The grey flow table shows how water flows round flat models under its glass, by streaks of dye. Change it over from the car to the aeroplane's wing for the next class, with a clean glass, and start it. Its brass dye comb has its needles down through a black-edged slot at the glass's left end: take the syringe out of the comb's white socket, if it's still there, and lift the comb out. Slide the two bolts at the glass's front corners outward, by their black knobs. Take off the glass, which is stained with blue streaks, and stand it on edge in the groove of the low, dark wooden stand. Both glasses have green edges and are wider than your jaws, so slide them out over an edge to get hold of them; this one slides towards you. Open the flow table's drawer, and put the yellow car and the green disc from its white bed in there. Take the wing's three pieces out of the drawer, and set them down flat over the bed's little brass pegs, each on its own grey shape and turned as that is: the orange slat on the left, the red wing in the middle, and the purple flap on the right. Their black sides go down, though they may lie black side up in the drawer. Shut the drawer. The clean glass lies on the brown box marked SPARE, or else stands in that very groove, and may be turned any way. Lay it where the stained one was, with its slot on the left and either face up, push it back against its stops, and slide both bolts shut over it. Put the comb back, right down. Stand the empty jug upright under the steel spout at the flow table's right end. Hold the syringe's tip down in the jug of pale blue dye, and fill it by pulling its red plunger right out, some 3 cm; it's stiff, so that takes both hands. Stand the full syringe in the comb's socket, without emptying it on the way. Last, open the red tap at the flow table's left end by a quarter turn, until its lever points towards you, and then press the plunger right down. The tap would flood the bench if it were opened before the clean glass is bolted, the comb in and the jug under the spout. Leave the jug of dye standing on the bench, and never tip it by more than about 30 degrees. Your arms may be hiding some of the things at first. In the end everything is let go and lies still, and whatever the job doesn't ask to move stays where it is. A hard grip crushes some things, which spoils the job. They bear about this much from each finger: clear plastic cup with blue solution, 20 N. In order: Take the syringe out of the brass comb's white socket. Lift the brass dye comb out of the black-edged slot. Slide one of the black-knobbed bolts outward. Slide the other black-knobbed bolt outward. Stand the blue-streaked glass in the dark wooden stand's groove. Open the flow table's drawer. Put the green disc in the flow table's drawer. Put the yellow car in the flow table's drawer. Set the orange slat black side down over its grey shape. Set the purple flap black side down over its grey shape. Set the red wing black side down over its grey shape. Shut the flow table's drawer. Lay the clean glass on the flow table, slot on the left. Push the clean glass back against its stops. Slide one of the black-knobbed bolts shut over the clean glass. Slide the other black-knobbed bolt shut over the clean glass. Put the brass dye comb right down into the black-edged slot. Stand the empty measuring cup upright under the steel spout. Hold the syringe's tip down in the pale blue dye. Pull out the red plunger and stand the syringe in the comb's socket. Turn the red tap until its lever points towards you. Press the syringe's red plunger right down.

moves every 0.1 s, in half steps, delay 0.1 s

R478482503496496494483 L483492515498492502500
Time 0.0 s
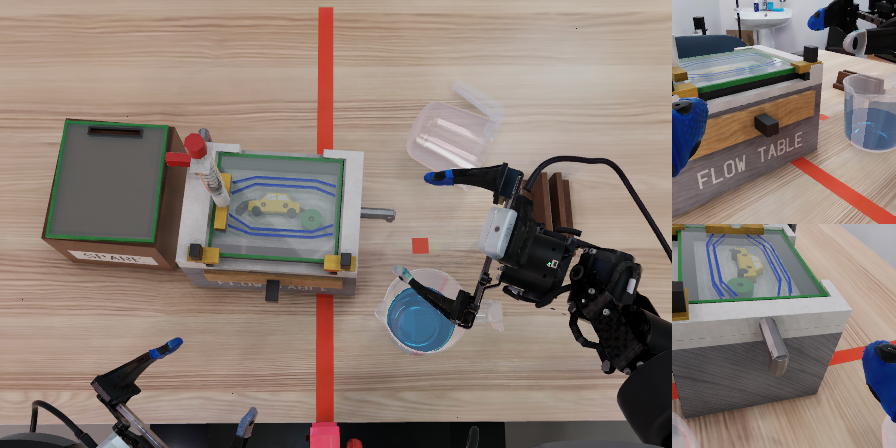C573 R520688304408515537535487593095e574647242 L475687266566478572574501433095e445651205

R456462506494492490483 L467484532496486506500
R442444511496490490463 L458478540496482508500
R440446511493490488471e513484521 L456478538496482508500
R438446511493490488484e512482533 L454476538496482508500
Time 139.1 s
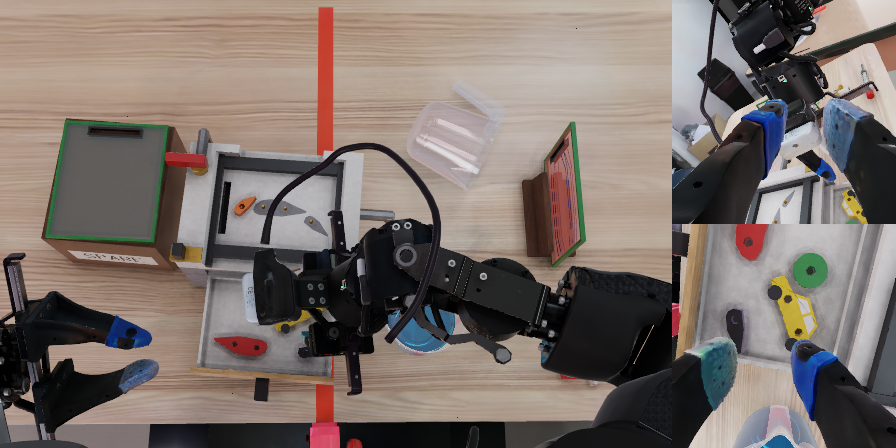C573 R495692279460591496490500599027e568642263 L471642264600499507506557418020e407599231

R515510479500488502500e511508475
R507514484500494502500
R504516490
R500512494500498500500
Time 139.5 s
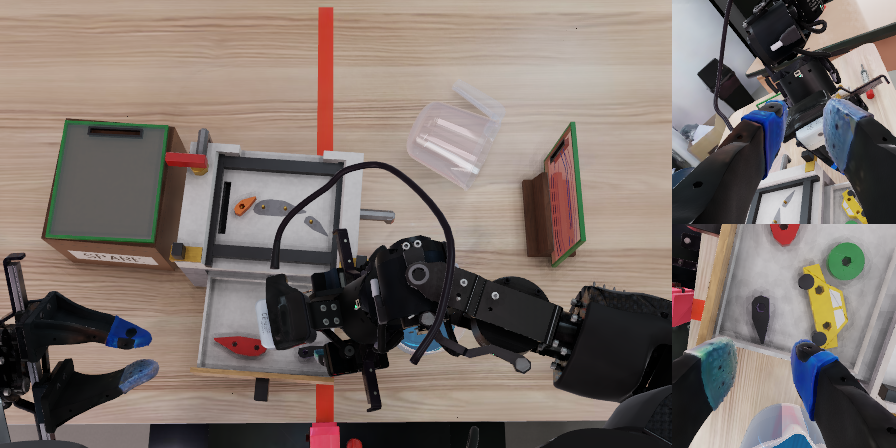C573 R498694275460591493482499598027e570643260 L471642264600499507506557418020e407599231

R498512496
R496514498
R492516496
R492516494
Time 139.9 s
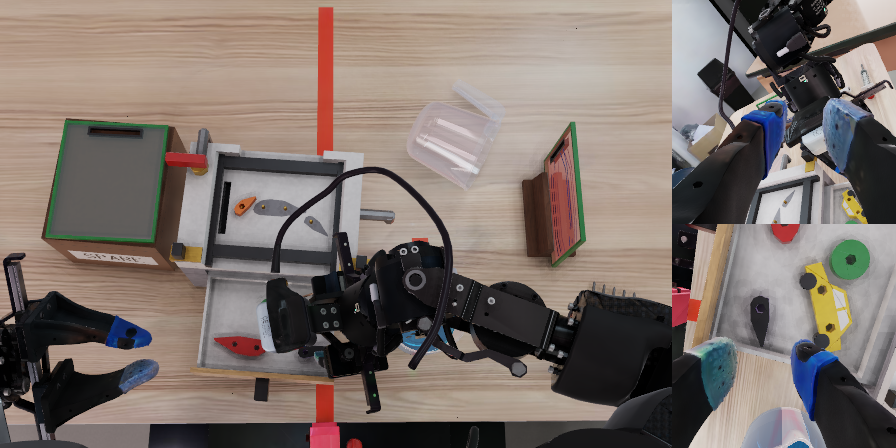C573 R498697275460591494482499598027e569644259 L471642264600499507506557418020e407599231

R492512494
R496506496
R496502498
hold
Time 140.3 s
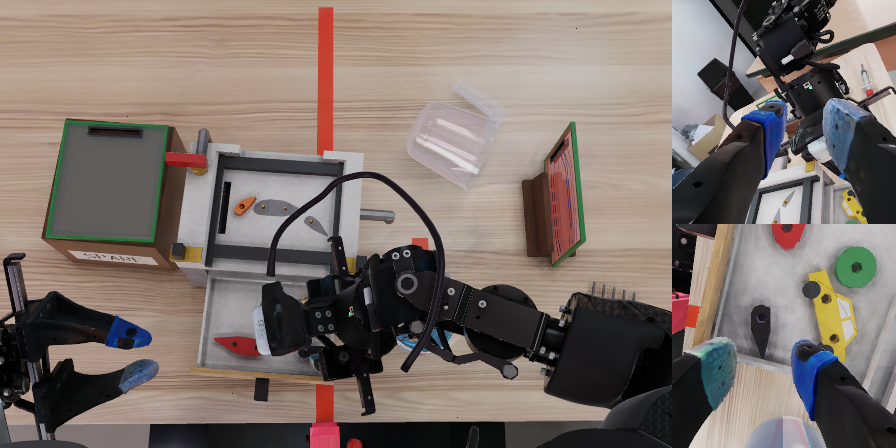C573 R497698274460591493482499598027e568645259 L471642264600499507506557418020e407599231

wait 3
R494508496
R490514494
R488518493
R488516495
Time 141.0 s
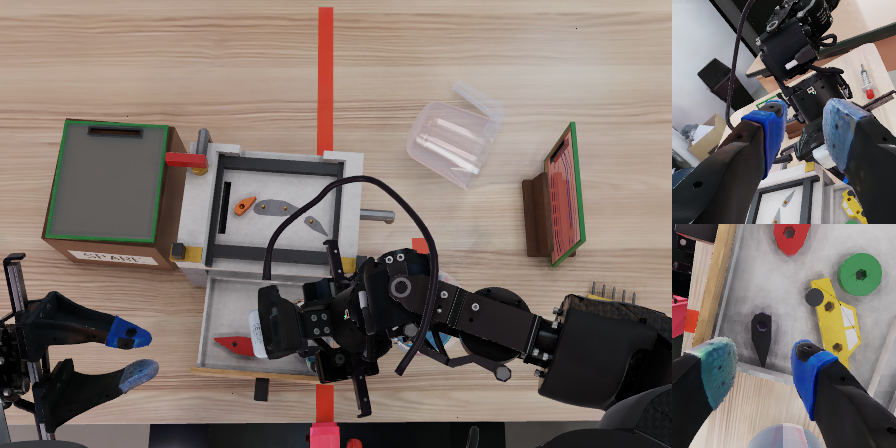C573 R495700273460591493481499598027e567646259 L471642264600499507506557418020e407599231

R492512496
R492512498
R494514498
R492514498e489514488
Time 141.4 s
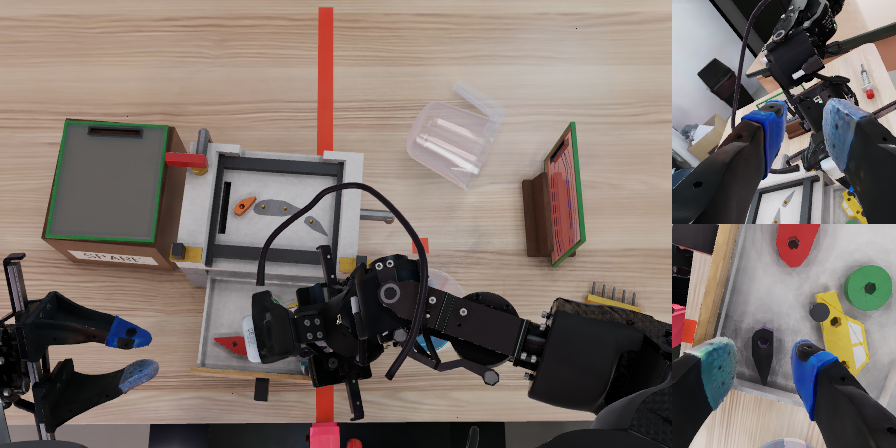C573 R494703273460591493481499598027e566647258 L471642264600499507506557418020e407599231

R494514498e489514488
R494506498
hold
hold
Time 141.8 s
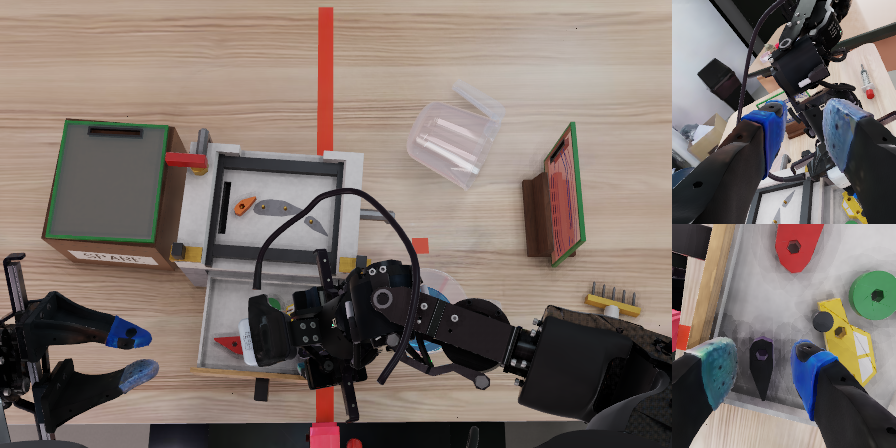C573 R493705273460591494481499598027e564649257 L471642264600499507506557418020e407599231

hold
R498500500498500502492
R498500500498500500492
R500500502500502500485
R500498504500502500487
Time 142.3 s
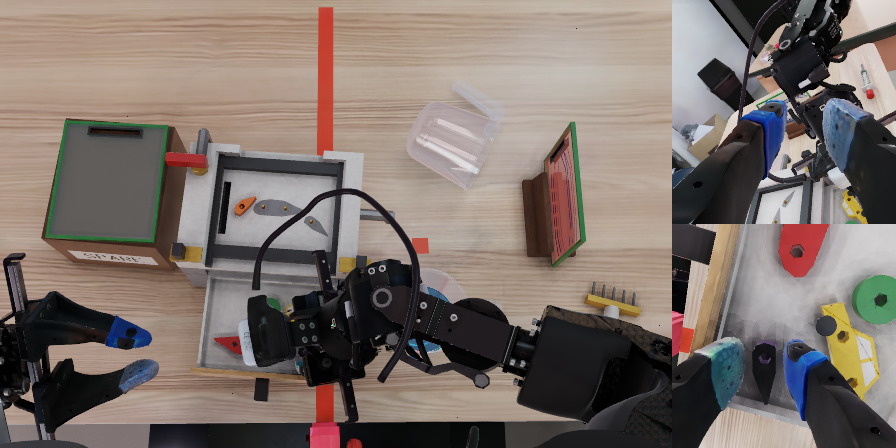C573 R493705272460591492481500598017e564649257 L471642264600499507506557418020e407599231

R502500502500500500490
R502500502500500500492
R502500502500500500495
R502500502500500500495
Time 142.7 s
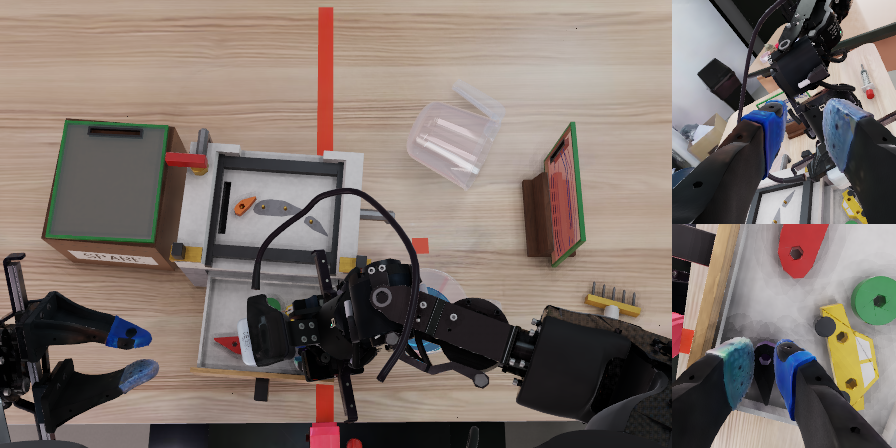C573 R493705272459591492481500598011e564649257 L471642264600499507506557418020e407599231

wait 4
R500482500
R500462500
R494456504502502500490
R492462510502506500490
R481474515502514500490
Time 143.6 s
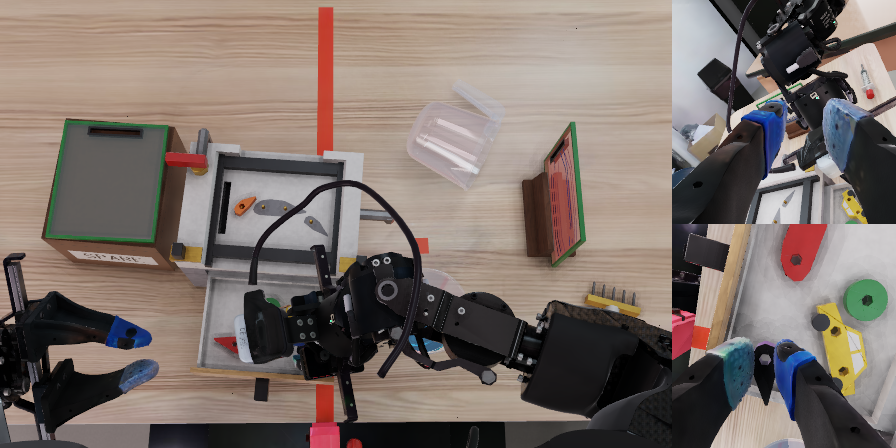C573 R493699272460591492482501598011e564649258 L471642264600499507506557418020e407599231

R471482519502520502490
R459486518500526502490
R457488518500532502490
R459490516500536502490
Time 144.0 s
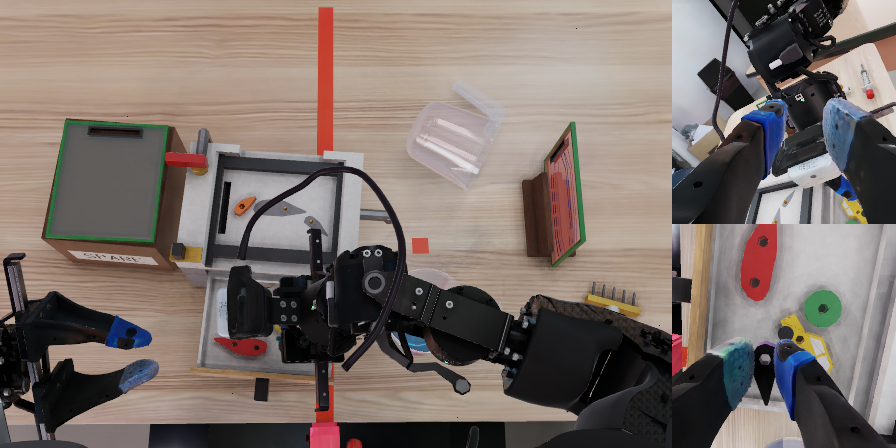C573 R488696277459591500498499600011e561650259 L471642264600499507506557418020e407599231

R463492512498536502490
R466494508498536502490
R468494508498536502490
R470494505498536500490
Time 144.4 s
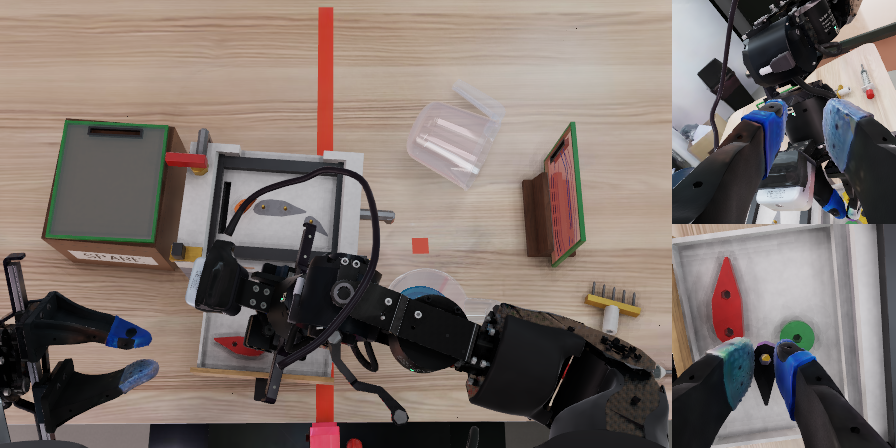C573 R482694281460591511525499597011e554653258 L471642264600499507506557418020e407599231

R468492508498536500490
R468492506498532502490
R468492506500528502490
R476498503500520502490
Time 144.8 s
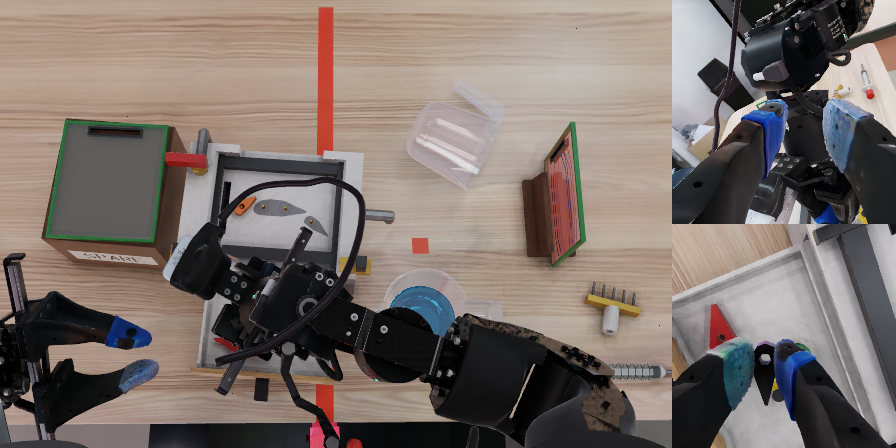C573 R477693283464591521548498588011e547656257 L471642264600499507506557418020e407599231

R480500501498512502490
R490510498498508500490e492498508
R492514500e496496508
R496512500
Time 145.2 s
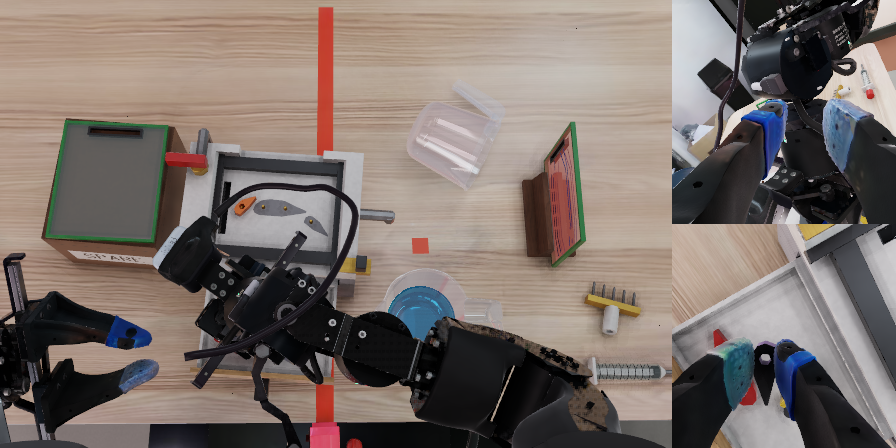C573 R475694284466591524556499583011e544656256 L471642264600499507506557418020e407599231

R498512498
R498512496
R500516496
R500518494
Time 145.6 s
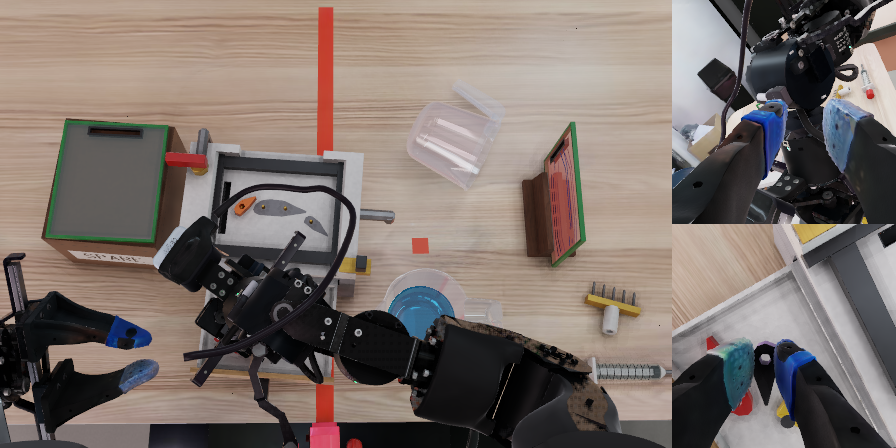C573 R474696285466591525556499583011e544656257 L471642264600499507506557418020e407599231

R498516492
R498510492
R500504494
R498502494
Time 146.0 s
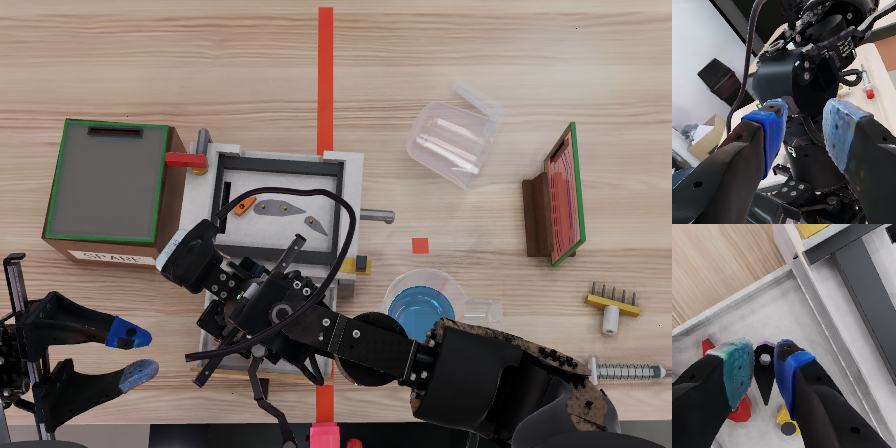C573 R474698285466591525556499583011e544656256 L471642264600499507506557418020e407599231

R498502494
R498502496
hold
hold
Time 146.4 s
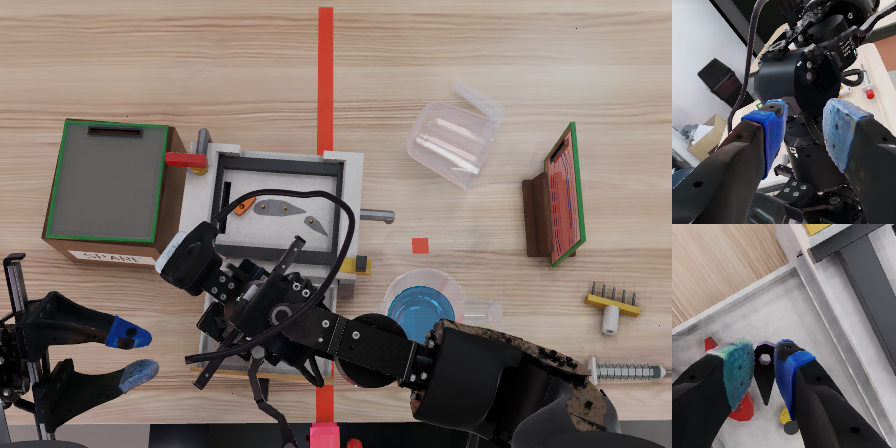C573 R474698284466591524556499583011e544657256 L471642264600499507506557418020e407599231

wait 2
R498510500
R496518500
R498522500
R498516500
R500514500
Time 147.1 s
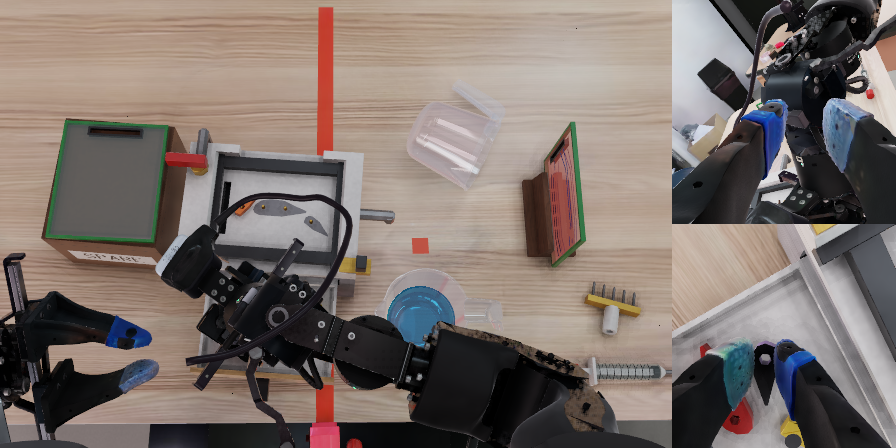C573 R474701285466591524556499583011e543657255 L471642264600499507506557418020e407599231

R498514498
R500516498
R500514498
R500508500
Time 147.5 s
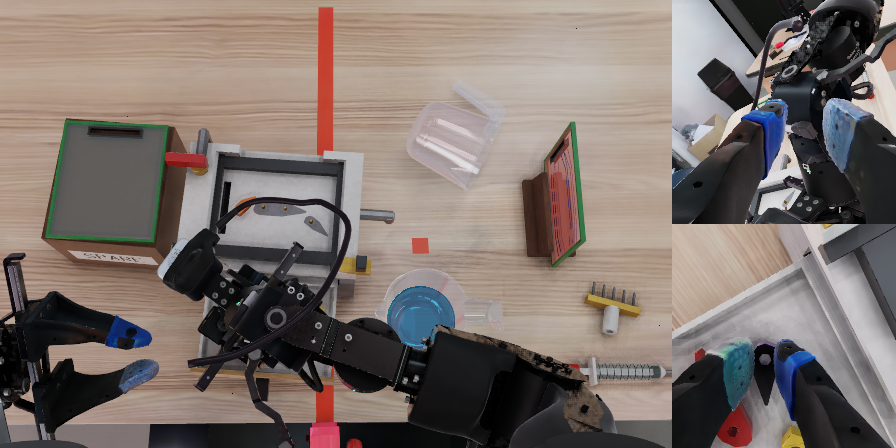C573 R474704284466591524556499583011e543657255 L471642264600499507506557418020e407599231

hold
Re498504490
Re498504490
hold
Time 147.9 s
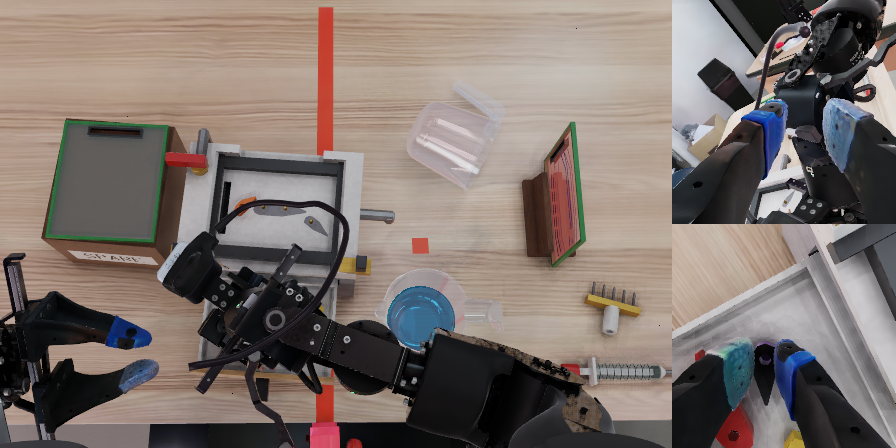C573 R473705284466591524555499584011e543657254 L471642264600499507506557418020e407599231

hold
hold
R502500502500502500514
R502500502500500500512
R500500500500500500510
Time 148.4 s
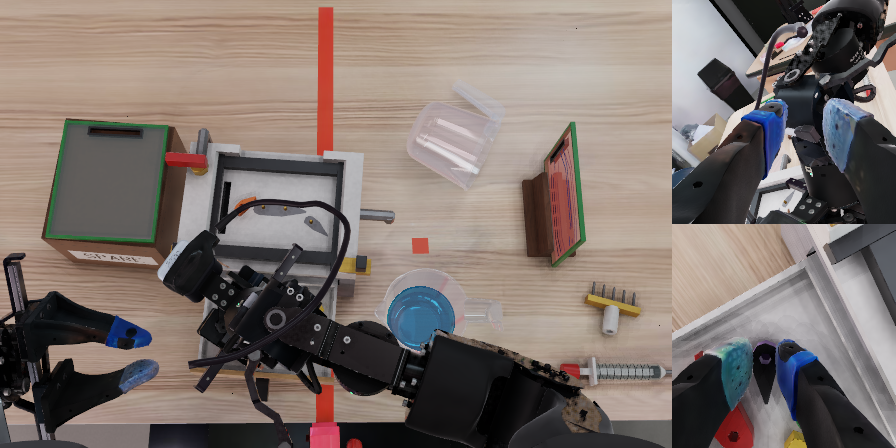C573 R473705284466591524556499583012e542658254 L471642264600499507506557418020e407599231

hold
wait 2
R506490498
R510478494
R514468493 L496520508492496504500
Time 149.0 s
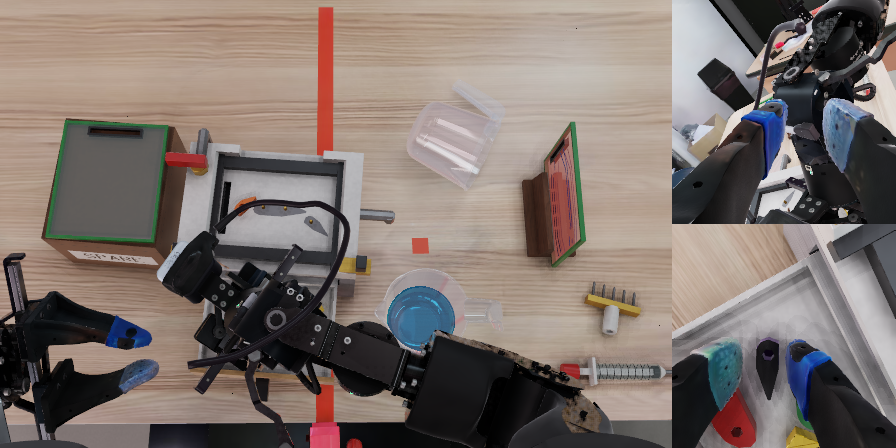C573 R473704283466591523555500583022e543658253 L471642264600499507506557418020e407600231

R520468493 L493540518484494509500
R526476497498500502500 L492556532481484515500
R530484499498500504500 L492562542483478519500
R526496499 L495540528489484513500
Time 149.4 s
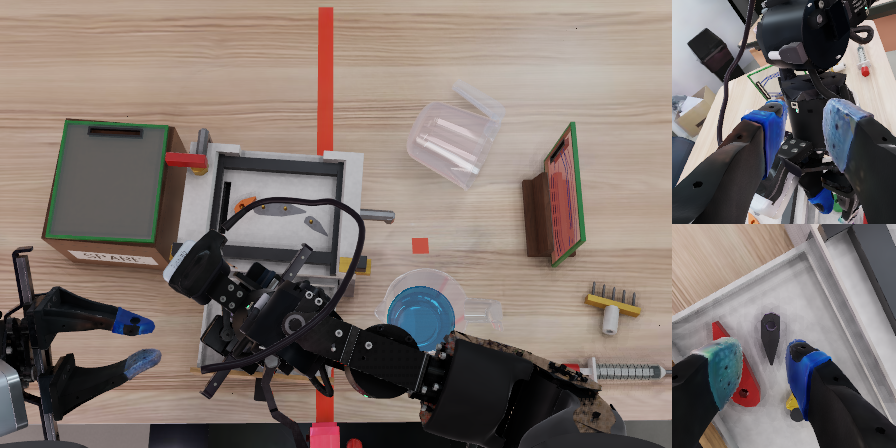C573 R477698282464590523555501583022e547657253 L469649269599508514508549413020e407602232

R540498494494498506500 L495536530491482514500
R554494491490498510500 L496542542489474519500
R578494498494502508500 L498540538487476517500
R584494498496504508500 L501530528487480513500
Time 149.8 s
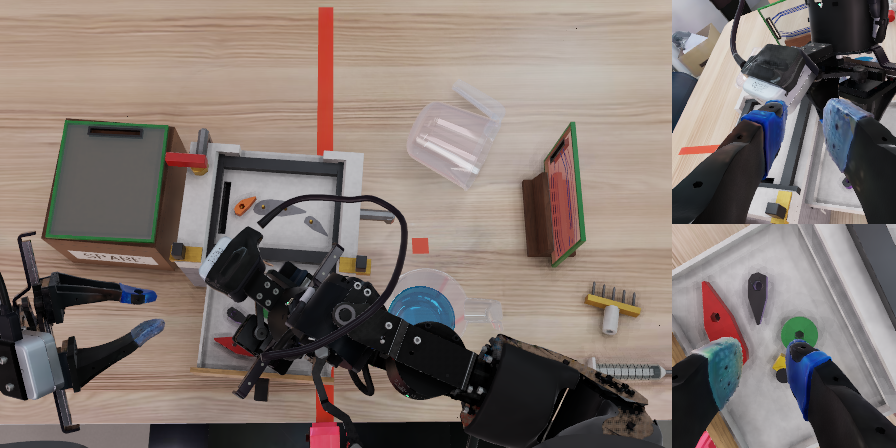C573 R482696281460589519554507584022e554656251 L467657276594520527515545412020e406604232

R586494498498504506500 L503524526486482511500
R586494502500506504500 L503520524485484511500
R586494502502508502500 L503520522485484511500
R586492504504510502500 L503516524486484511500
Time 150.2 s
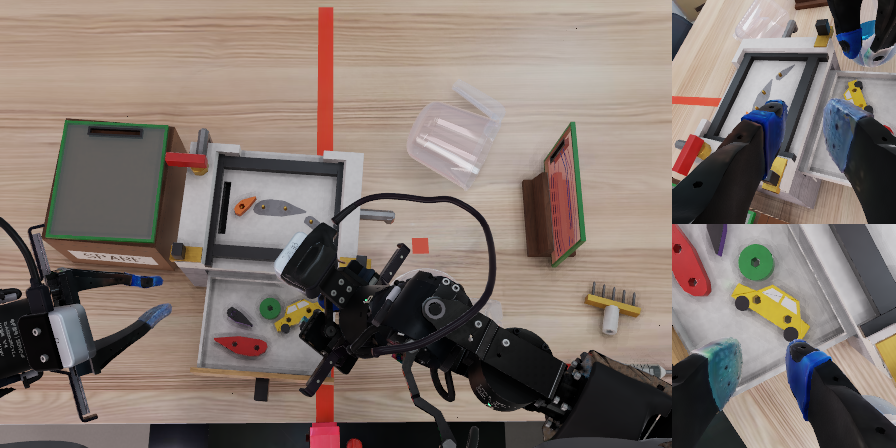C573 R498694281454586520556511582022e570649245 L467664281586534537524535410020e406605233

R584492506504512500500 L505516524486484509505
R586492508506514500500 L505514526486484509505
R584490508508514500500 L507514524486484511500
R584490508508514498500 L507512524486484511500
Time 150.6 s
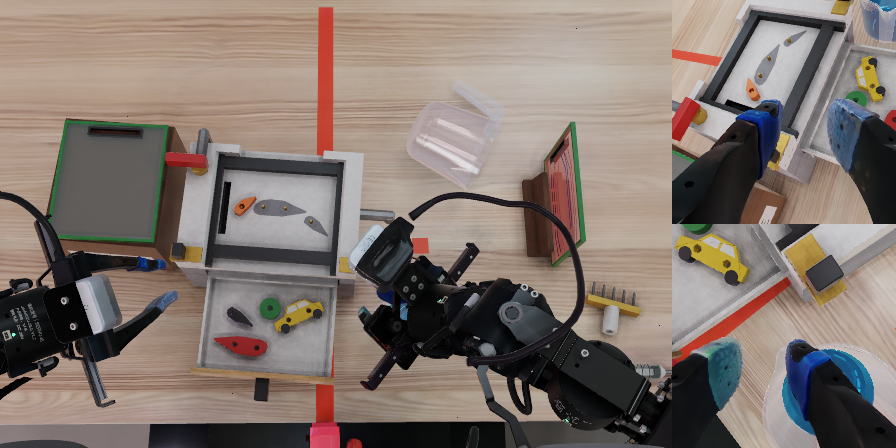C573 R511692283453584526562510578022e580641239 L467668285579544542532528410024e406605233

R582488508508514498500 L509510522486484509500
R583486510508516498500 L509510522488484509500
R583484510508518496500 L511512519486484511505
R583482512508518496500 L511512517485486511505
